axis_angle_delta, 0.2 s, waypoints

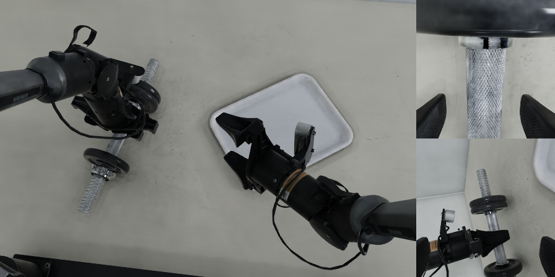R 263 -31 127, 61 73 -31, -27 -19 -95, 100. L 304 183 42, 3 0 -100, -23 -97 0, 64. Camera 14 -17 708, 39 4 -92, 9 -100 0

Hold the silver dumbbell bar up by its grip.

right rotation: 0.84 -0.03 0.54 0.1
left position: 0.2 -0.1 -0.2; rotation: -0.46 0.63 0.62 0.1; gripper: 7.9
